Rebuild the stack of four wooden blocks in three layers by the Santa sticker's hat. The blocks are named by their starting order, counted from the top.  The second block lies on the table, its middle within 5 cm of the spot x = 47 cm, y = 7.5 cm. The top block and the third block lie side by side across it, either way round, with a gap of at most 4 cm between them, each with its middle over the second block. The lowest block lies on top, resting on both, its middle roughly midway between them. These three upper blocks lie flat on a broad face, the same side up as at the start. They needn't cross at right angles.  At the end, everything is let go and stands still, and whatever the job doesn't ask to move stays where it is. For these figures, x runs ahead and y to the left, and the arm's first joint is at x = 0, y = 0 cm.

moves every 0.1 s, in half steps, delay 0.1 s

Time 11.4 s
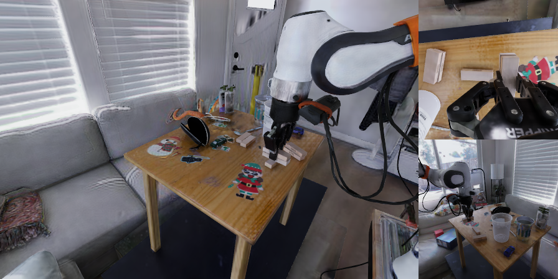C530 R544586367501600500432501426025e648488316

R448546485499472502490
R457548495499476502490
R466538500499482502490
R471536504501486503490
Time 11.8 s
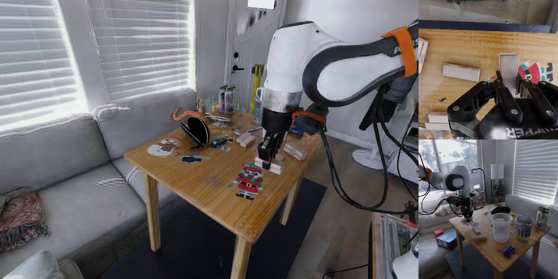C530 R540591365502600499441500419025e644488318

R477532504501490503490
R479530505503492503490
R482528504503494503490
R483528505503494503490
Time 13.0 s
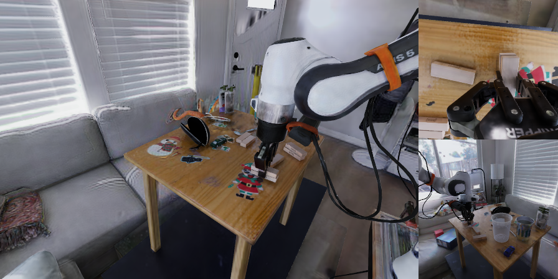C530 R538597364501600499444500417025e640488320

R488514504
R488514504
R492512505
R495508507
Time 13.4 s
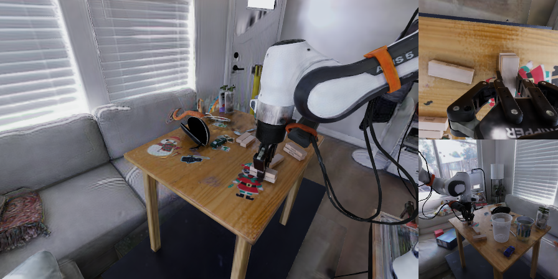C530 R537598364500600500444500417025e640488321

R497504508
R500500506
R500498504
R501496503
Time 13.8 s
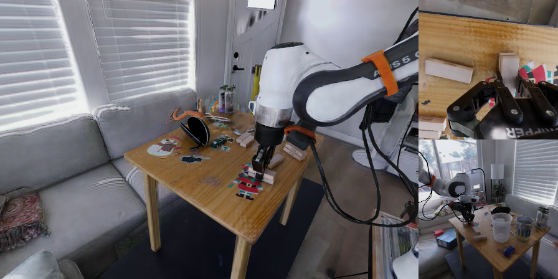C530 R536599365500600500445500416025e639488321

R501496503
hold
hold
hold
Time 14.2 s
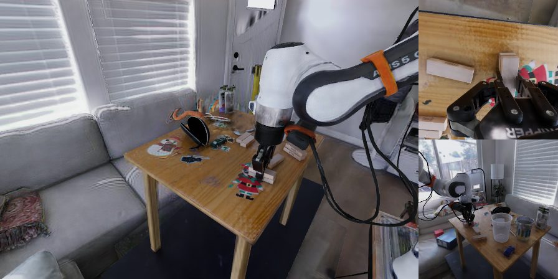C530 R536599365500600500445500416025e639488321

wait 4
R500500500
R501504498
R503504499500500500514
R503504499500500500513
R503504499500500500513
R503504499500500500506
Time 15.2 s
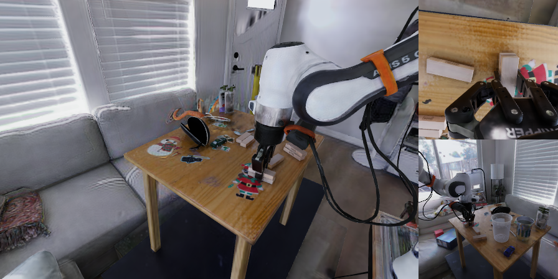C530 R536599365500600500445500416038e639488321

R503504499
R503504499
R503504499
R503504499
R503504499
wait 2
R500486500
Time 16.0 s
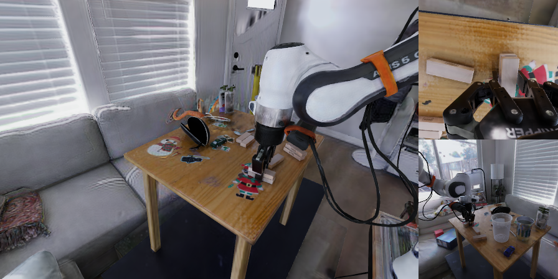C530 R537599365500600500445500416038e639488321

R500470500
R500470500
R500474500
R501482498
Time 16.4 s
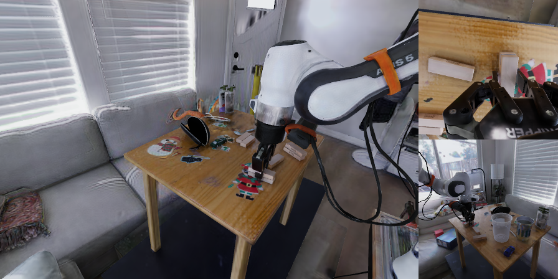C530 R536597365498600501445500416038e640488320

R503488497
R503490497
R503492497
R501492498
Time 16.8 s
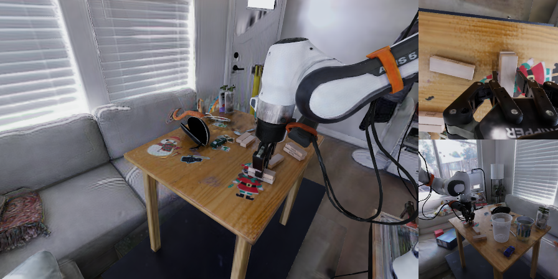C530 R537597365499600501445501416038e641488320

R501492498
R500496500
R498498499
hold
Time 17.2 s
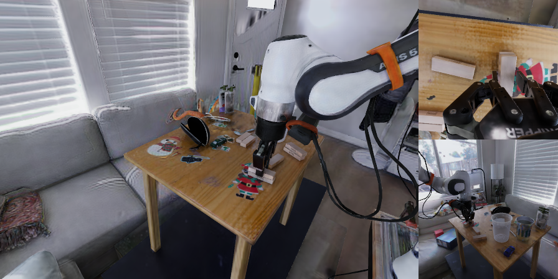C530 R537596365500600501445501416038e641488320

hold
hold
R500502500498500499462
R500502500498500499462
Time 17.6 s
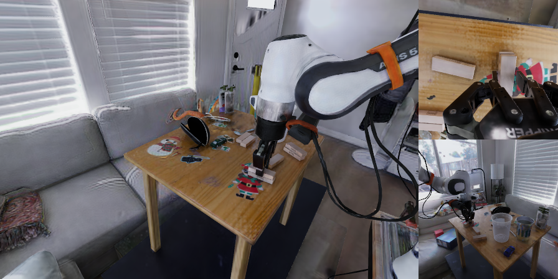C530 R537595365500600501445501416034e641488320

R498502499498500499465
R497502501497500501475
R497502501497500501476
R497502501497500501476
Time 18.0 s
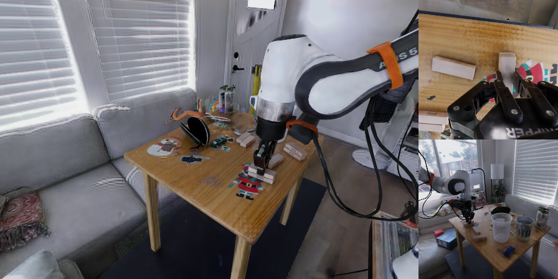C530 R537596365500600500445500416024e641488320

R496502499500500500476
R496502499
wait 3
R499492497
R499482497
R499482497500538500490
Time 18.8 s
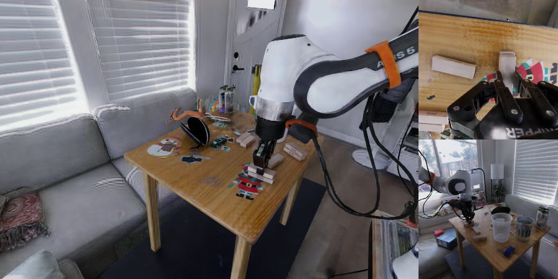C530 R537595365500600500445500416024e640488320

R501484498500574500490
R503490497500604500490
R503492497500618500490
R505494498500624500490
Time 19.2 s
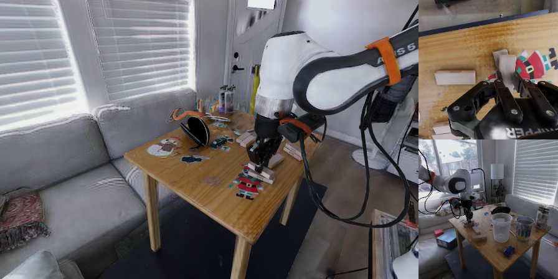C530 R536594365500600500416500446024e640488320

R505494498500626500490
R505494498500626500490
R507492498500628500490
R496492505501606498490
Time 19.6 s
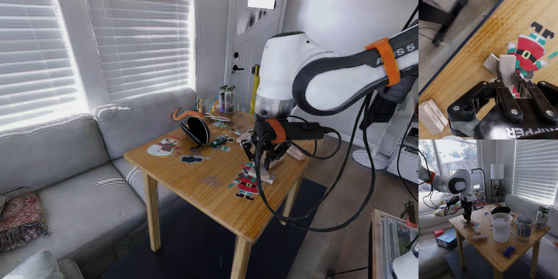C530 R536594365500600499400500506024e640488320

R490492509501580498490
R488492508501552498490
R487498512501540498490
R487500512501534498490
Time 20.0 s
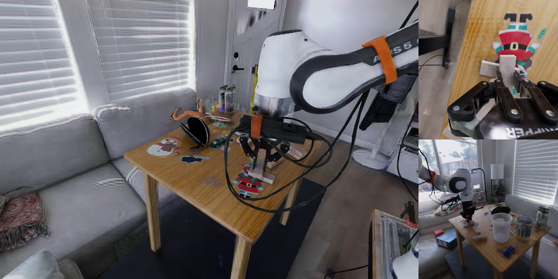C530 R534593366499600499408500538024e639488320

R486502514501532498490
R489502513503528499490
R491506512503522499490
R494508511503518499490
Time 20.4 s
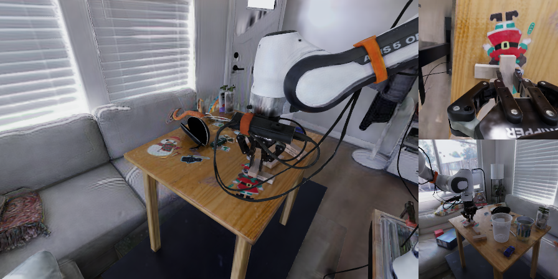C530 R532594367499600498414500550024e637489322

R497506509503512499490
R497504508504508500490
R497502508504506500490
R498500506504504500490
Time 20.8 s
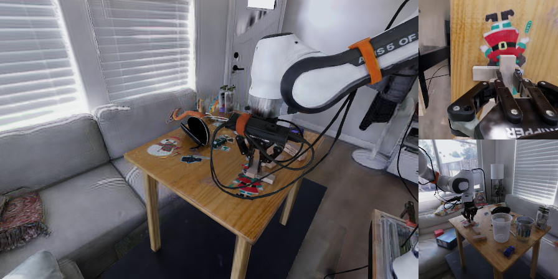C530 R532595367500600498415501553024e636489323

R499498508504504500490
R499498508504504500490
R499498508
R500500506
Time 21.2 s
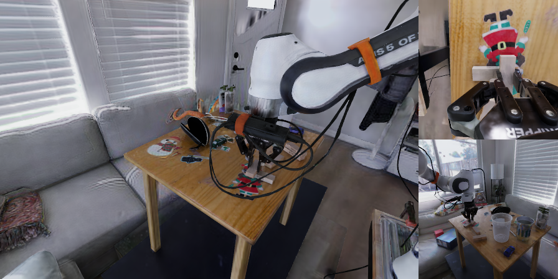C530 R532595368500600499416501555024e635489323

hold
hold
hold
R498504499
